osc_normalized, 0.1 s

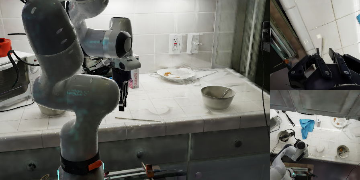R 268 -191 57, -1 -1 -100, 91 -42 -1, 36. Camera -853 45 572, 90 -23 -36, -25 -97 -1

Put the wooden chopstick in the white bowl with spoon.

[0.000, 0.000, 0.000, 0.000, 0.000, 0.000, 0.18]
